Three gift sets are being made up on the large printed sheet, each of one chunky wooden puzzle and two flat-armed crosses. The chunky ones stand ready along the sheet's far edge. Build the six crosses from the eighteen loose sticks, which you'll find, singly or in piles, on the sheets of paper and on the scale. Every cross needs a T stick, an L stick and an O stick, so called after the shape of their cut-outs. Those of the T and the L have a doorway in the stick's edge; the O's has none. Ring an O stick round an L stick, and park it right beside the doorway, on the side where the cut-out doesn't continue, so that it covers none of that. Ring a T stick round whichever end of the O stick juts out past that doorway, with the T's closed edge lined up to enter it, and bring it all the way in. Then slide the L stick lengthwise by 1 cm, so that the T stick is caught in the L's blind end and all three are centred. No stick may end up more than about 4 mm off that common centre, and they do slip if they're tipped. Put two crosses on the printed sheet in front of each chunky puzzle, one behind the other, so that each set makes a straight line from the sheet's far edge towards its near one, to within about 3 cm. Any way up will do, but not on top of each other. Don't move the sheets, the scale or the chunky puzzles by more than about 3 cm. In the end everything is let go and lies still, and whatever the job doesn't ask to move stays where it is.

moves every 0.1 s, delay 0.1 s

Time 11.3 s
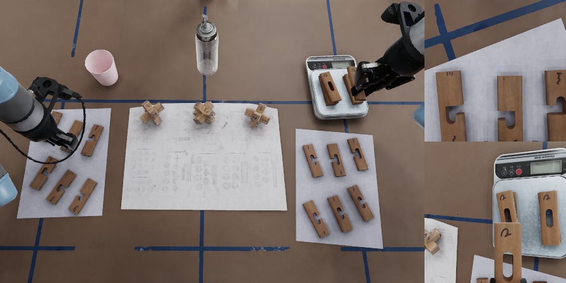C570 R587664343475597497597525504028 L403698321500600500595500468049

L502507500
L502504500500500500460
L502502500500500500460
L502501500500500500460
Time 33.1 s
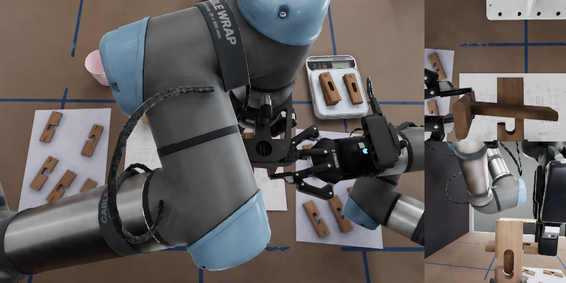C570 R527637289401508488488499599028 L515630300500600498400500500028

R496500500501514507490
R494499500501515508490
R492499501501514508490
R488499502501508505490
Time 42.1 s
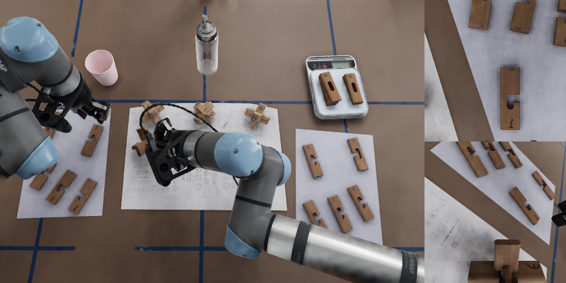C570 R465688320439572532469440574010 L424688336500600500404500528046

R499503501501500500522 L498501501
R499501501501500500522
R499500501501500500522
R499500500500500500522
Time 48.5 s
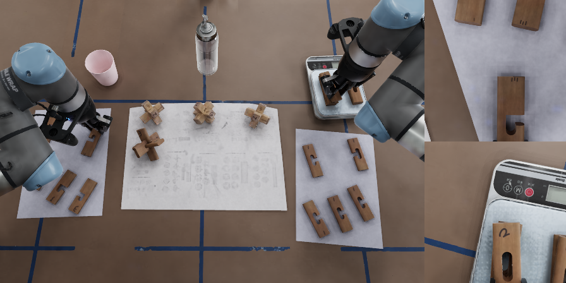C570 R584688355500600500597500525028 L422701334500600500404500527028

hold
hold
hold
hold
hold
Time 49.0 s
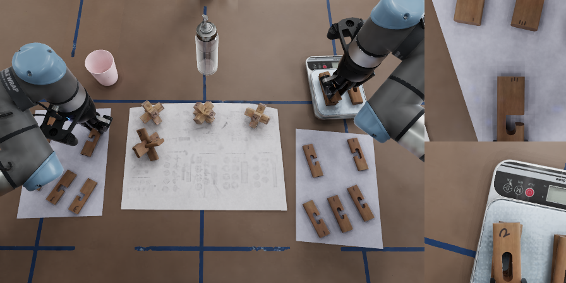C570 R583688355500600500597500525028 L422701334500600500404500527028

R500496499 L500496499
R500491499 L500491499
R496473493499500503490 L507473496500496500490
R492456487499501507490 L514456494500492499490
R482434472498502516490 L530435487500482499490
R473418457496502524490 L544419480500473499490
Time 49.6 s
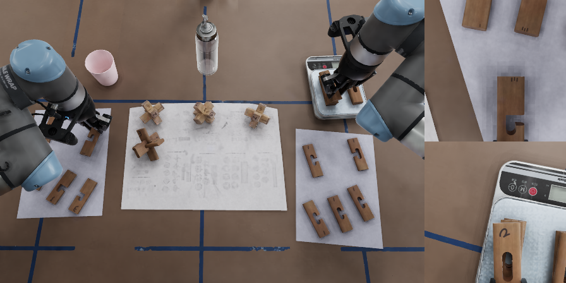C570 R582683353498600499597503525028 L423696332499600500403499525028

R462407441495503532490 L560407472500463499490
R454400429493503538490 L573399466500455499490
R451403423492503541490 L578401462500452500490
R450408420492503542490 L580406460500450500490
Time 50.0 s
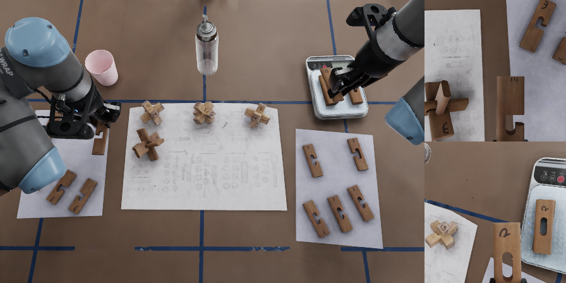C570 R573663341473596496594527522028 L436676327500600500400500497028

R449416417491503544490 L582412459500449500490
R449423414490503544490 L584417458500448500490
R450433414490502544490 L583425458500448500490
R451443413489501544490 L582432459501449500490
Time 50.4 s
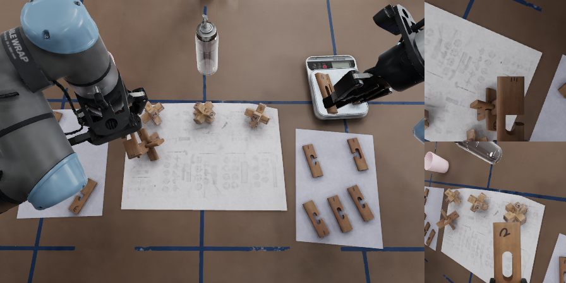C570 R559643323441580492578560517028 L456655317499600499411499455028

R450454411489501545490 L583440458501449499490
R449460409488501547490 L585446458501448499490
R448471417489501543490 L584454458501448499490
R450479426490501538490 L583461459500449499490
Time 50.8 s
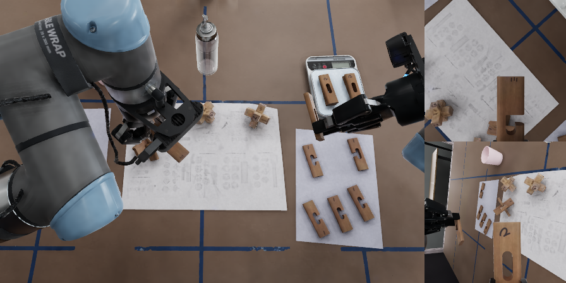C570 R547632304417555488553584511028 L475640307499600500438500422028

R454489445492500527490 L582469460500450500490
R458497463494500517490 L581476460500450500490
R468501478496500509490 L568482467500458500490
R476502488498500505490 L555487473500466500490
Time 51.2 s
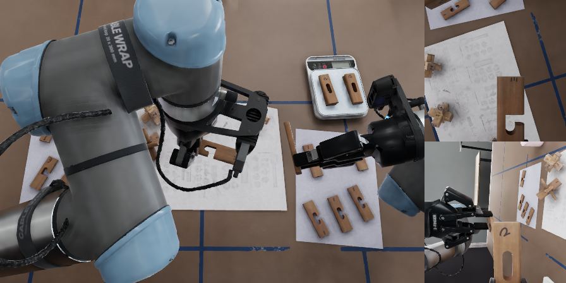C570 R535628289406531485530595505028 L495633298499600500475500403028

R485502494 L536492482500478500490
R492501497 L522495489500487499490
R496501499 L512496494500493499490
L507497497500497499490
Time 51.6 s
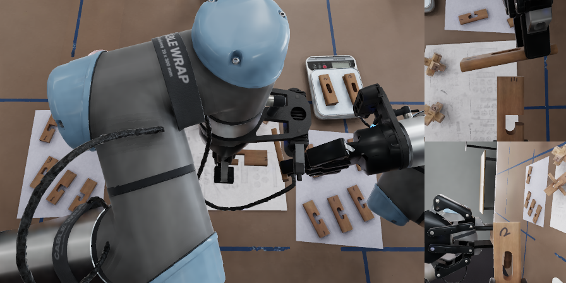C570 R530629287405528485527596504028 L505631293499600500498500400028

L504497499
L503498499
L502498500
hold
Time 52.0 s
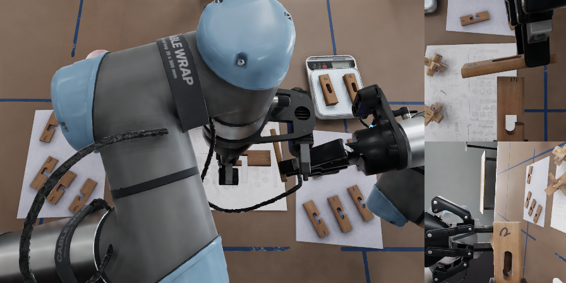C570 R530629286405528485527596504028 L506630292500600500500500400028

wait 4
R500500500
R499499500499500500490
R497499499498501500490
R496499499
R495499499497501500490
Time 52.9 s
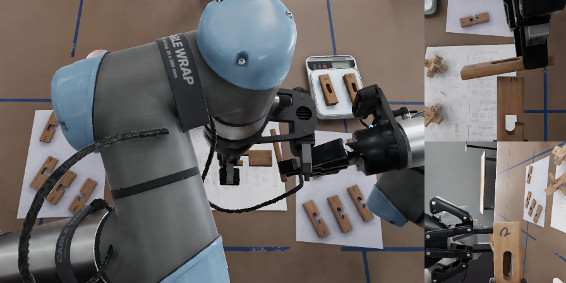C570 R530629287405528485527596503028 L507630292500600500499500400028

R495499497
R496500497
R497501497
R497501497
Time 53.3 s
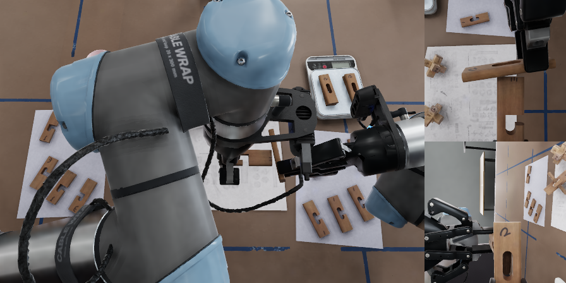C570 R529629286405527485527596501028 L506630292500600500499500400028

R498502496
R498502497499500502490
R498502497499501503490
R498502497499503505490
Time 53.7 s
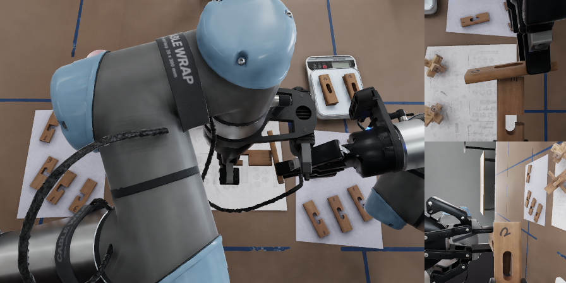C570 R529629286405527485527596501028 L506630292500600500499500400028

R497502498499504507490
R497502498499505509490
R496502498498505510490
R496502499498505510490
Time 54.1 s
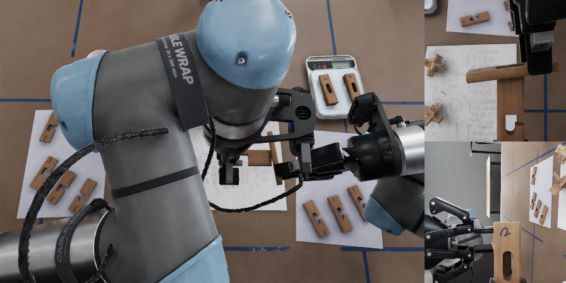C570 R528629285403521488522598500028 L506630292500600500500500400028

R496502499499505509490
R496502499499504507490
R496501499499504506490
R497501499499503504490
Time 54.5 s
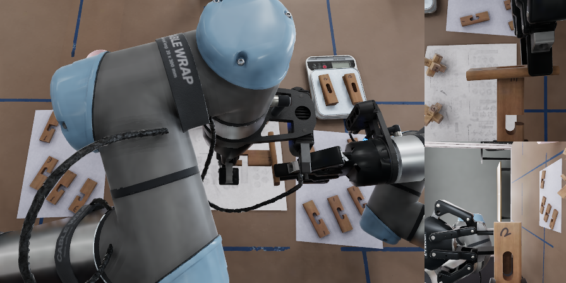C570 R527630285401514492514599498028 L506630292500600500500500400028

R498501499499502503490
hold
hold
hold
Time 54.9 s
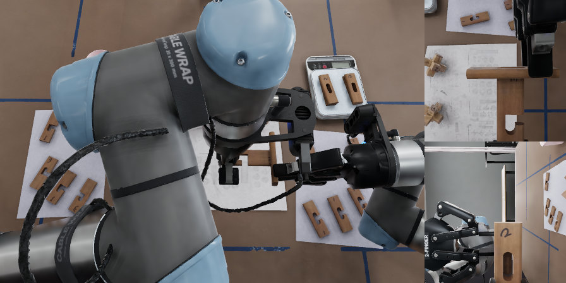C570 R527630285401511494511599497028 L506630292500600500500500400028

hold
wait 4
R499500500500499502490
R498500500501500504490
R497499500501500508490
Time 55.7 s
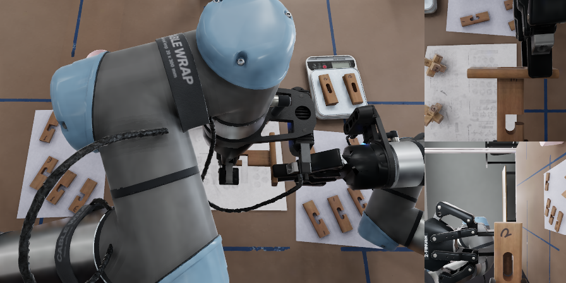C570 R527630285401510494510599497028 L506630292500600500500500400028

R496499501501500511490
R495499501500500512490
R496499501500500512490
R497499501500500509490
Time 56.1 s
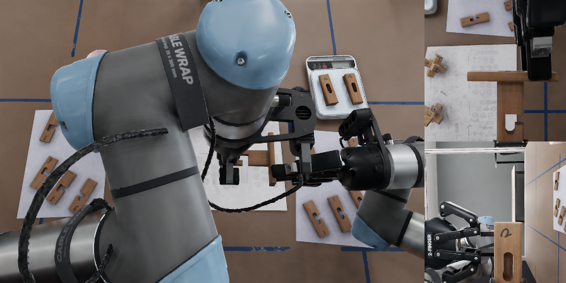C570 R526630285400502494502600497028 L506630292500600500499500400028

R498499501500500506490
R499499500500500503490
hold
hold
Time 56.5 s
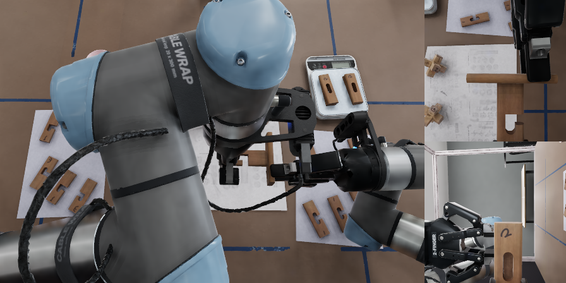C570 R525630285400496494496600497028 L506630292500600500499500400028

hold
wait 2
R496500500
R493500500
R487500500
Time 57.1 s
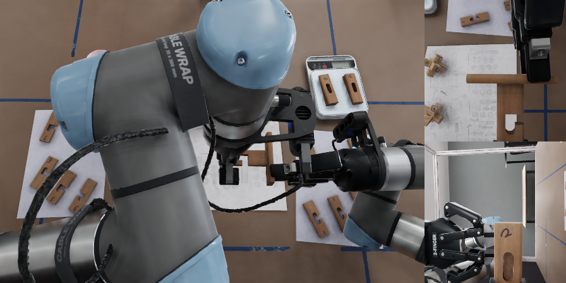C570 R525630286400496494496600497028 L506630292500600500500500400028

R481500500
R479500500
R478500500
R482501500
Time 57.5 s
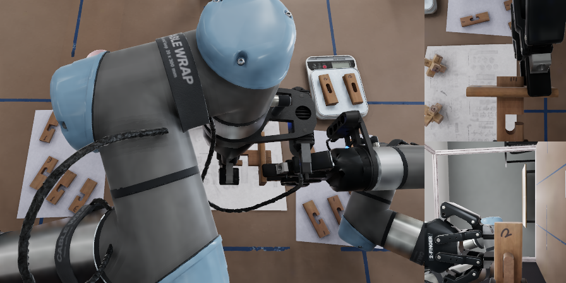C570 R521630285400496494496600497028 L506630292500600500500500400028

R486501500
R491501500
R495501501
R497501501
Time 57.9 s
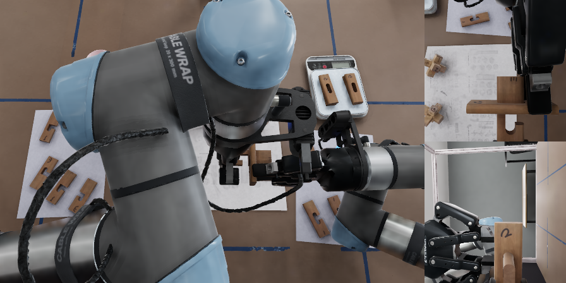C570 R517630285400496494496600497028 L506630292500600500499500400028

hold
hold
hold
hold
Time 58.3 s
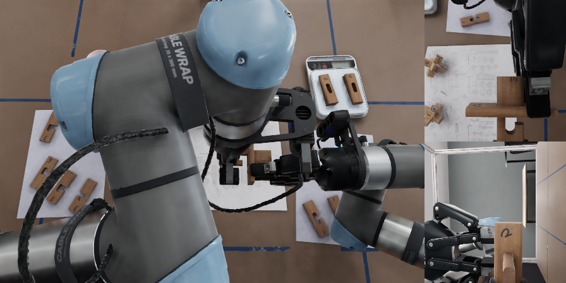C570 R517630286400496494496600497028 L506630292500600500499500400028

hold
R501501499500499500517
R501501499500499500517
R503501500500499500517
R504500500500500500517
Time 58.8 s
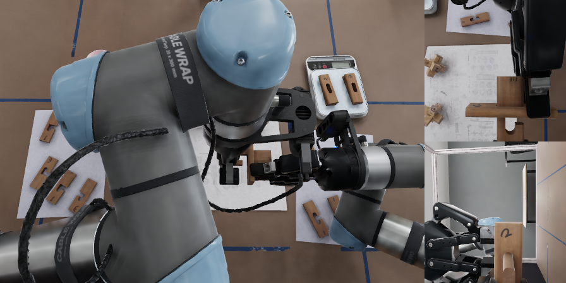C570 R517630286400496494496600497029 L506630292500600500499500400028

R515500501500500500516
R525499502
R539501501502500495500
R549501498503500491500
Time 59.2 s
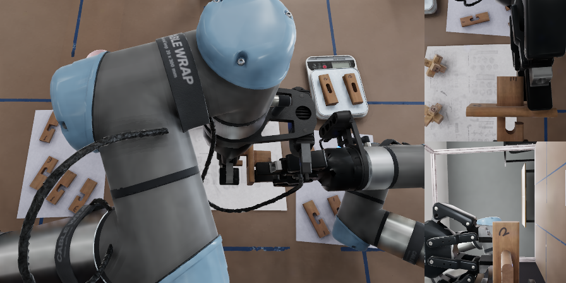C570 R519631286400496494497600497045 L506630292500600500499500400028

R557509490508499475500
R562516483512498461500 L500500500500499500490
R566531474516496446500 L500500497500491500490
R569544468518494435500 L501500495501483500490
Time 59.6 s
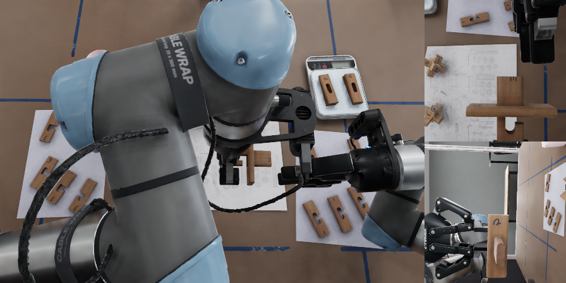C570 R532633284401515494515599503045 L506630292500600500500500400028

R571560465518492431500 L501500492501472500490
R572573463517489428500 L502500489502463500490
R576595460516486424500 L503500487502455500490
R580616457515483419500 L504500486502450500490
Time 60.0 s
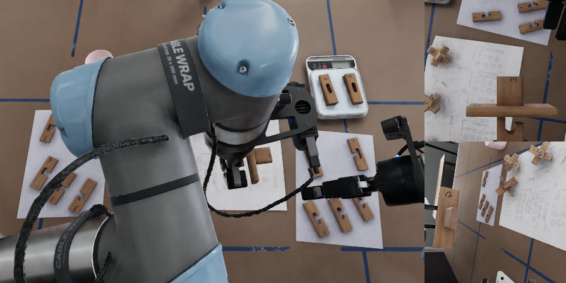C570 R545645278420560496559579516045 L507630290500600501520501402028

R581628457513482420500 L506499486502447500490
R582636457512481421500 L508499486502445500490
R572617463509483434500 L510499487502446499490
R560592469506485447500 L511499488502447499490
